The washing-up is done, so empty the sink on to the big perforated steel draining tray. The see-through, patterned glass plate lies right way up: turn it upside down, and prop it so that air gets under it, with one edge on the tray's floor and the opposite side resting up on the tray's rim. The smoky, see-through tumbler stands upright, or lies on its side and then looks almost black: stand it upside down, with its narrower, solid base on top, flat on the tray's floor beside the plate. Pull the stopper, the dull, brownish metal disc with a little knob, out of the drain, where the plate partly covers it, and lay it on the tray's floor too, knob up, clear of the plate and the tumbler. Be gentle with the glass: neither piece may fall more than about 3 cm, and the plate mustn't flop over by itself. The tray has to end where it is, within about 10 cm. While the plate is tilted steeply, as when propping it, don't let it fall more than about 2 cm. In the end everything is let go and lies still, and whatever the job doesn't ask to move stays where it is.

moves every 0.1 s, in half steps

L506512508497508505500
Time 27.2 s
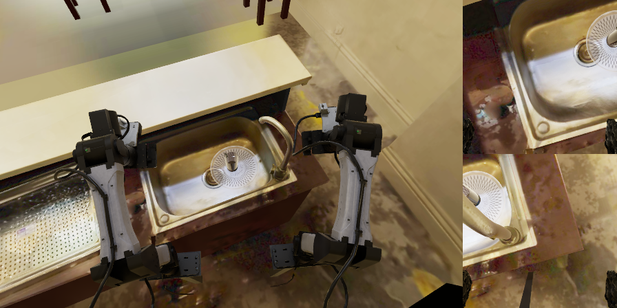C561 R566664353497588548600499508094 L430665343497590544600501504094

L512524518493516513500
L527554538485532525500
L532576558478546538500
L540598575476558552500
L542604585477566562500
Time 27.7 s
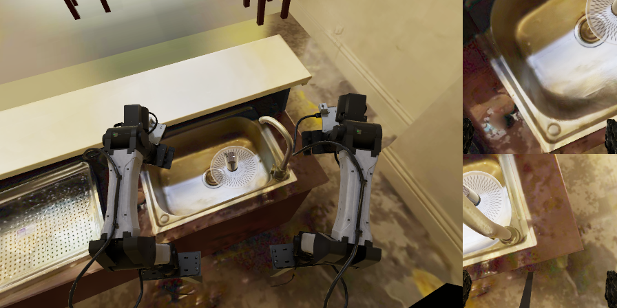C561 R566664353497588548600499508094 L439679350493595532596515475094

L545608588480570567500
L545604595484574570500
L550604594486576569500
L554604593487580567500
L561604590485582564500
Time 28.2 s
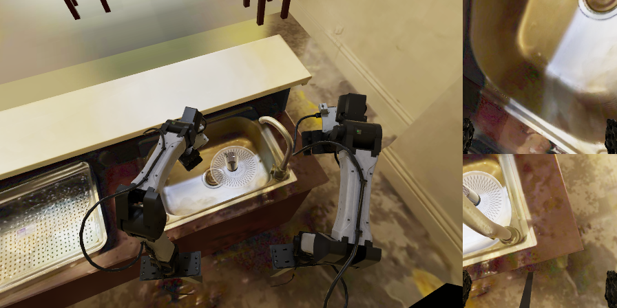C561 R566664353497588548600499508094 L454703366472592527559538429094

L566604588484584562500
L573606585482586559500
L581602585481588557500
L589594585481592555496
L598588590481594551495
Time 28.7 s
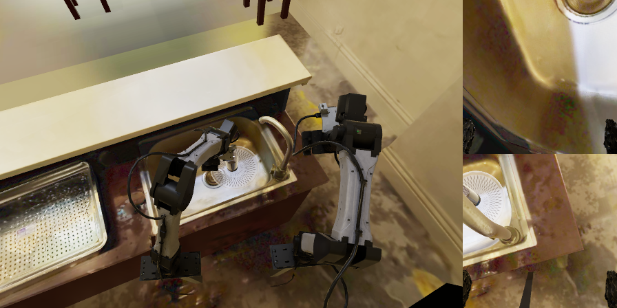C561 R566664353497588548600499508094 L472729379460586531498533406092

L602586583477596548495
L606590577475596547500
L597582565474590545500
L588576552475584541500
L563552537479566534500
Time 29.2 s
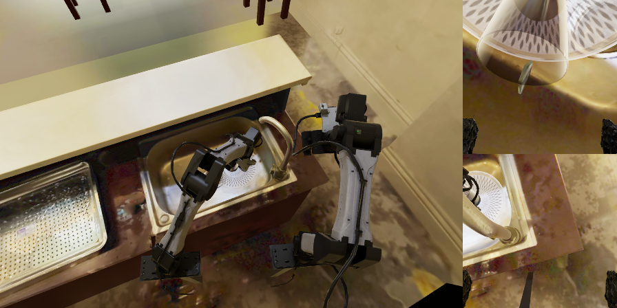C561 R566664353497588548600499508094 L493748391462583541442513420089

L542534528483550526500
L518516517489532520500
L504506509494518515500
L498506501495510511500
L496506499497506510500
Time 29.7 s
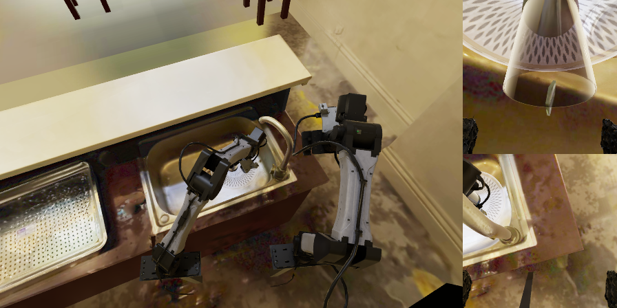C561 R566664353497588548600499508094 L497751394464583543429506430089

L496506499497504510500
L494506498497504510500
L496506499498502508500
L497506497498502506500
L497502497
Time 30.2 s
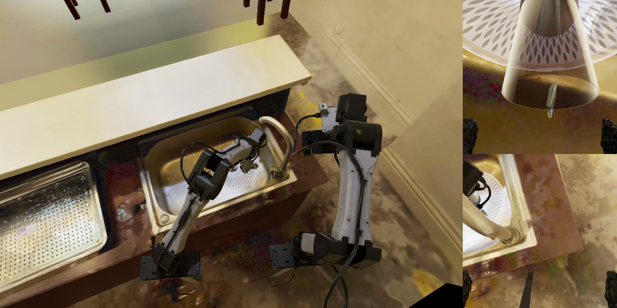C561 R566664353497588548600499508094 L497751394463582544428504431089

L497500497
L497500497
L497500497
L497500497
L497500495
L499500496
L499500496
L499500498
L499500498
L495518495496498499500
L495534495
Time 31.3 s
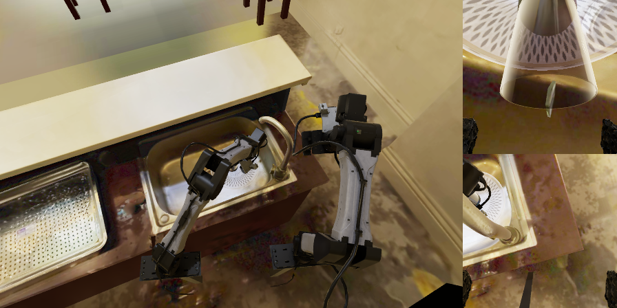C561 R566664353497588548600499508094 L497752394462581544427503431089

L494562490495498497493
L494588490493498496493
L498590491495498495493
L505580495498500493500
L509550498501500490500
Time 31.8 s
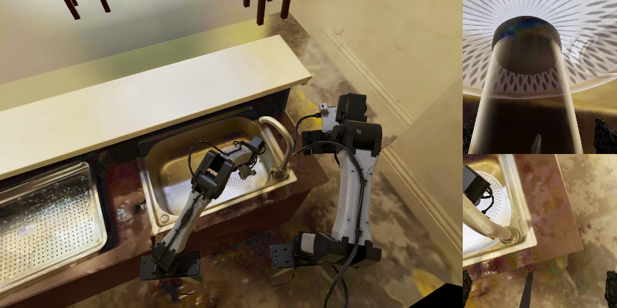C561 R566664353497588548600499508094 L495764392459582540427498431079

L509526504503498488500
L509516506503498488500
L509514504503498490500
L508514502503500490500
L508514502501500490493
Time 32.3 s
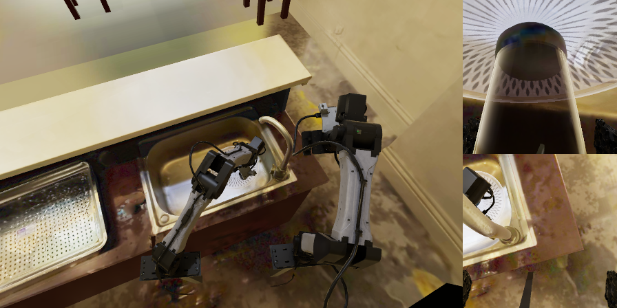C561 R566664353497588548600499508094 L496765392461582541427500431078

L506514500500500492493
L508506502502500494500
L506504502
hold
hold
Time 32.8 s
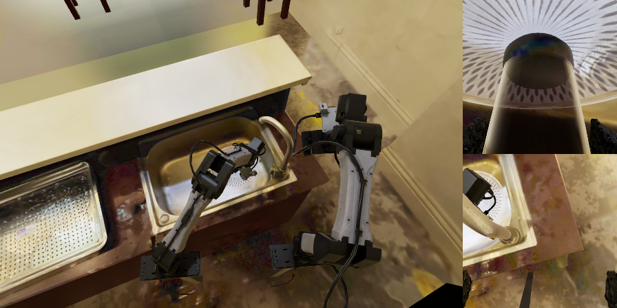C561 R566664353497588548600499508094 L497766392463583542427502432073

L497500497498498501493
L497500497498498501493
hold
hold
hold
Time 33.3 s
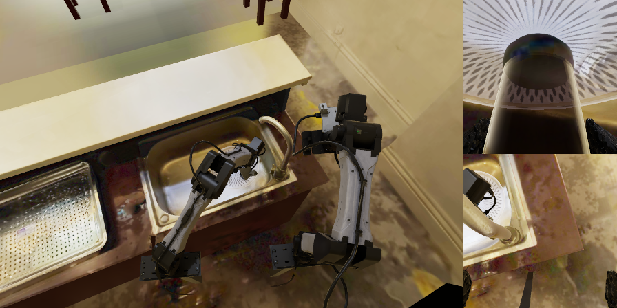C561 R566664353497588548600499508094 L497766392464583542427503431067

hold
L498498499499500502492
L500496500500500500492
L500496500500500500495
L500496500
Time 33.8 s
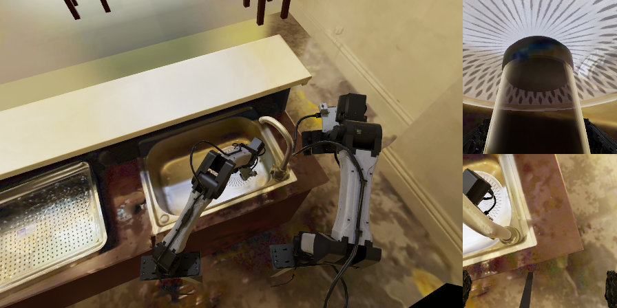C561 R566664353497588548600499508094 L497767392463583541428502431061

hold
hold
L499496502500500500460
L499496502
L499496502
L501496502
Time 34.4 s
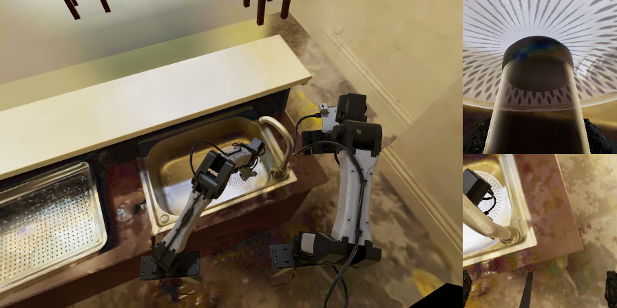C561 R566664353497588548600499508094 L497767391463584541428502431061

L501496502
L501496502
L501496502
L501496502
L501496502
L501496502
hold
L501496502
L499496502
L499496502
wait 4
L500476500
L498456499
L481426493504488499490
L466394487509478496490
L437368479525454490490
L407360476538436487490
L376364468549420486490
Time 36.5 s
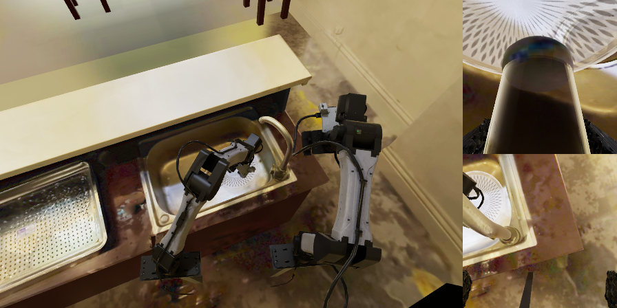C561 R566664353497588548600499508094 L490752386460583539443511419061

L354374464555410486490
L346380456559406487490
L347380454566406486490
L346382449569408489490
L343386442571408490490
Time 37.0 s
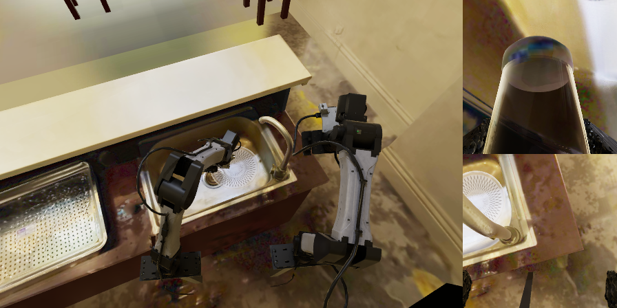C561 R566664353497588548600499508094 L463733376446576537495541409061

L339392437572408492490
L336398432572408494490
L335406426573410498490
L336412422572410502490
L336418416571410506490
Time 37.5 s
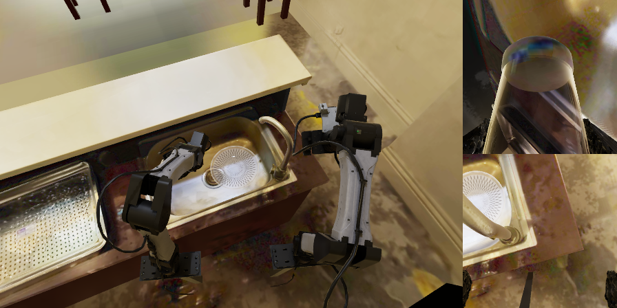C561 R566664353497588548600499508094 L433718363432567529543569442061

L335422413570410510490
L336428407567410513490
L339432404566410517490
L347438406565410521490
L353444406562410523490
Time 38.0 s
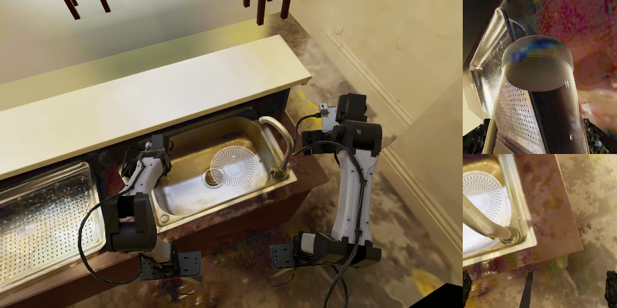C561 R566664353497588548600499508094 L402708346420559507559581501061

L361452408562410524490
L367456409563410527490
L373460415564412531490
L376462422565412536490
L376468430566412540490
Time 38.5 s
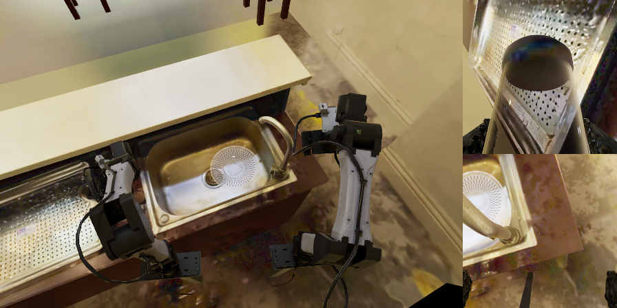C561 R566664353497588548600499508094 L378706328420555477537575554061

L376476437567412542490
L380490438569414545490
L381496440570414549490
L385504443571414552490
L386512445571414554490
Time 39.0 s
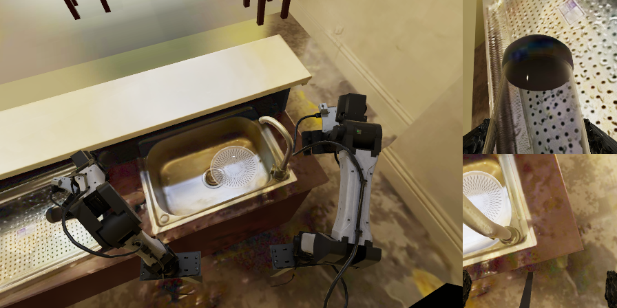C561 R566664353497588548600499508094 L357709313431555454486553584061

L394524447573416554490
L400536449573418554490
L416546459565428550490
L426554468558438546490
L446564486542456538490
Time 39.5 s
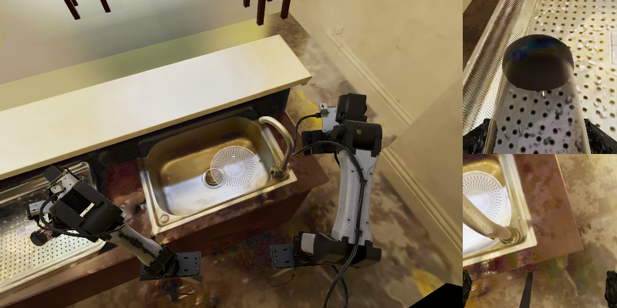C561 R566664353497588548600499508094 L342719302444560443439517578061

L460572496529472530490
L468560504518484525490
L474548504513490522490
L480530497506492516490
L483516494504492516490
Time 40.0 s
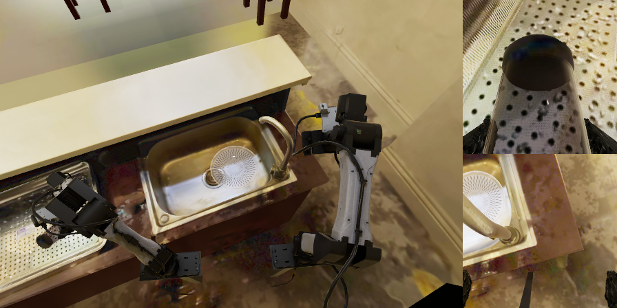C561 R566664353497588548600499508094 L339729303444562445433505574061

L486508490501494513490
L488504489501494513490
L490504489499494510490
L491504487499494510490
L493504488498496508490
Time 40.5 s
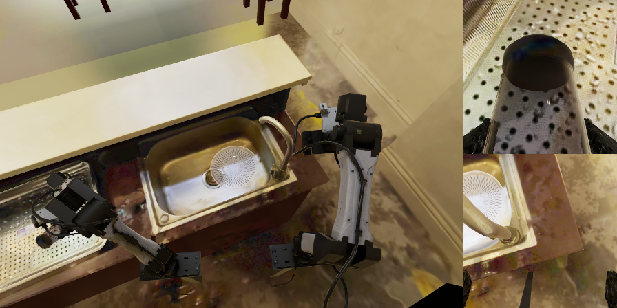C561 R566664353497588548600499508094 L339730303443562446432501573061

L494502490496496507490
L496498493497498505490
L495494497497498505490
L497492497
L499494498
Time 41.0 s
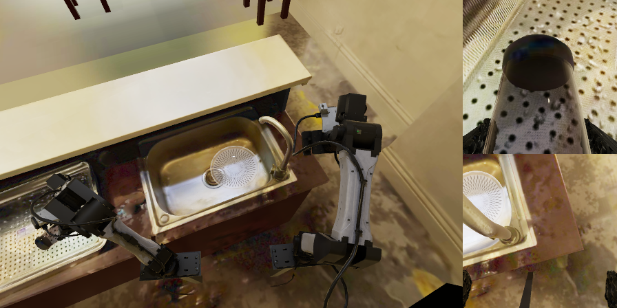C561 R566664353497588548600499508094 L338730302442559444431500572061

hold
hold
hold
hold
L502500501501500498524
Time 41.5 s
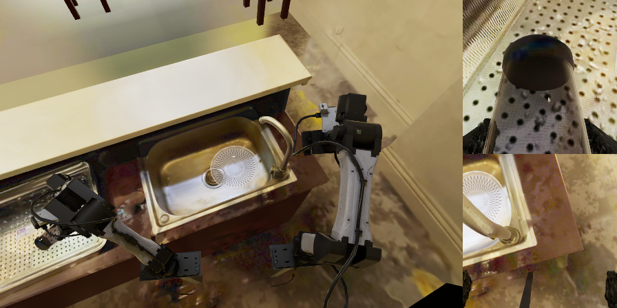C561 R566664353497588548600499508094 L338730302442559444431500572062

L502500501501500498524
L499494498509502490526
L496492499518502478506
L493490496535504460506
L494488500550506445500
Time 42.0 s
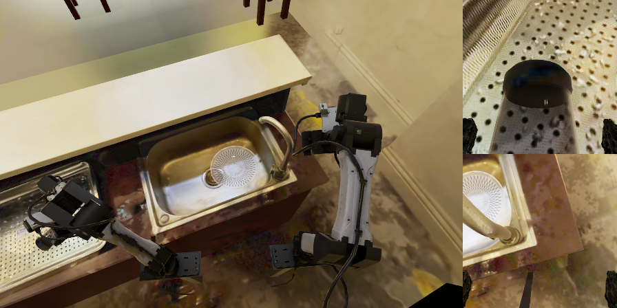C561 R566664353497588548600499508094 L334728299446565446428498570090

L505498503559510433500
L520510509563514426500
L533522517566516420500
L541536523567518416500
L551552528568520412500
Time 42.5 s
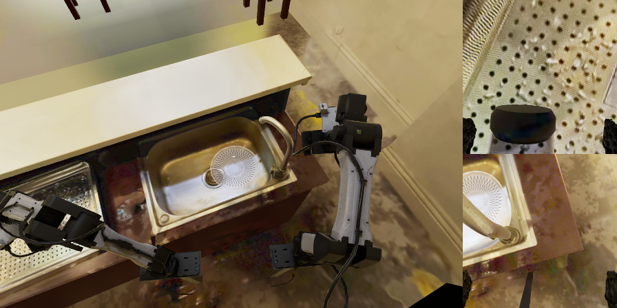C561 R566664353497588548600499508094 L326724294469591473427496568091

L558554530572518414500
L563548535565516424491
L562538539560514437491
L563524543545514454488
L556512546534512465493
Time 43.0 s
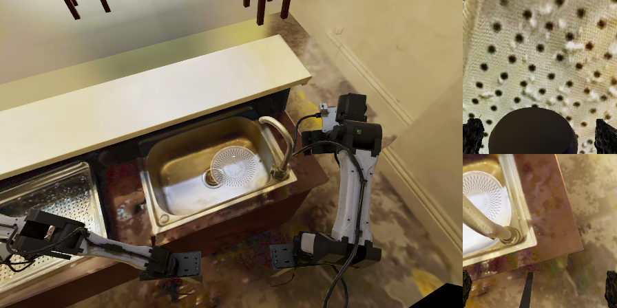C561 R566664353497588548600499508094 L328732293497600497429500570078

L547502541525510476500
L538500537522508479500
L533502533519508482500
L531502533519506482500
L530504528517506484500
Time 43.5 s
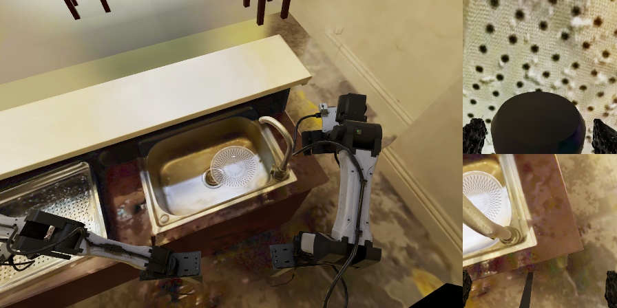C561 R566664353497588548600499508094 L331732295503600502431501572077

L524504525514504487500
L516502519510502492500
L507498514507500496500
L502498509
L499500504502500501490
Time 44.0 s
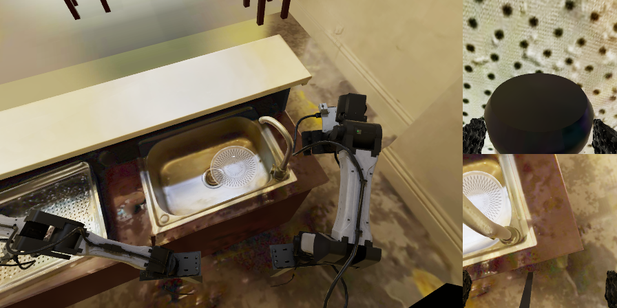C561 R566664353497588548600499508094 L334732297508599508431500573074

L500500500499500502490
L499502498499500502494
hold
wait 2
L500502500499500502491
L498500499499500502491
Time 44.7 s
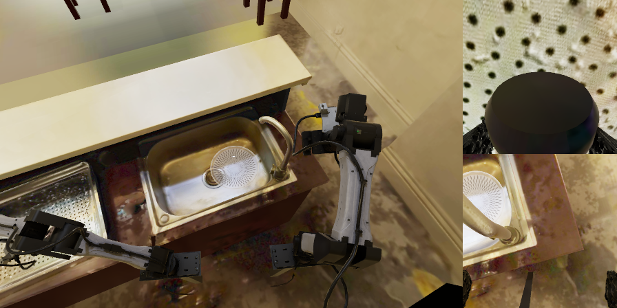C561 R566664353497588548600499508094 L334733298509599508431501573061

L494498500
L492494500
L492494500
L492494500
L494496500499500504460
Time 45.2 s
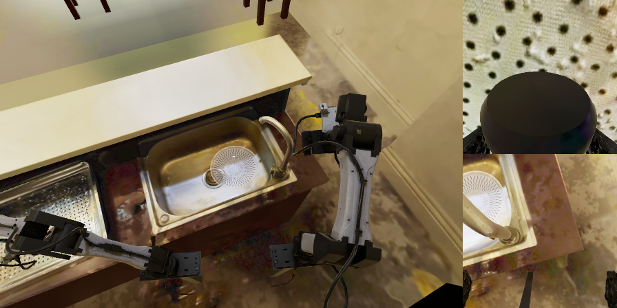C561 R566664353497588548600499508094 L335733298509599508431501573058

L494496500499500504460
L494496500499500504460
L494496500501500504460
L494496500501500504460
L494496498
L498496501
L498496501
L498496501
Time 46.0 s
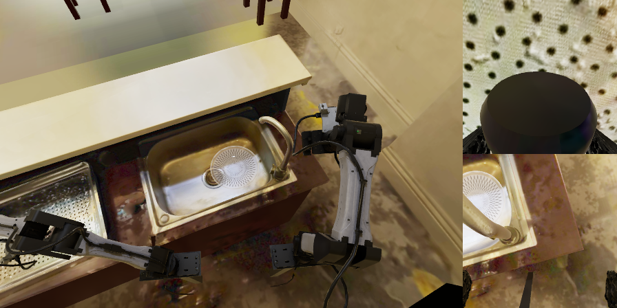C561 R566664353497588548600499508094 L335733298509599508431501573058

L496496499
L498496499
L498496499
L498496501
L500496500
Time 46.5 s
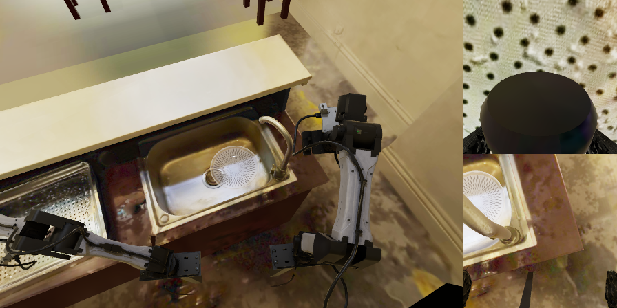C561 R566664353497588548600499508094 L334733298508599508431500573058

L500496500
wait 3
L501476498
L501456498
L489426495494502515490
L486402490490504524490
L478394480479502548490
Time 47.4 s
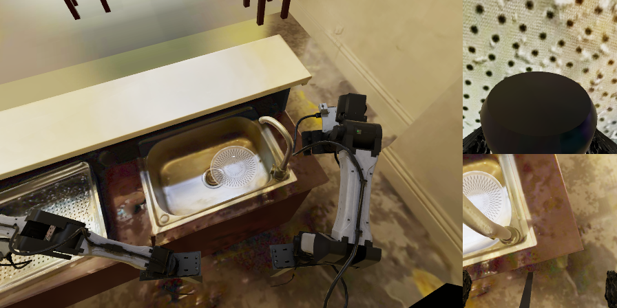C561 R566664353497588548600499508094 L331725297499600507432494573058

L463394474472502569490
L447406472465498586490
L421410471466494599490
L398412469468486605490
L389406467471480610490
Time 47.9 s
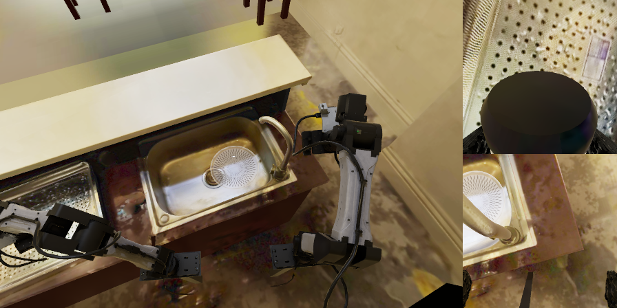C561 R566664353497588548600499508094 L329712293456589491439478576058

L384396468474476613490
L386384468476472614490
L390376469479470612490
L397368469481468613490
L405372467478464608490
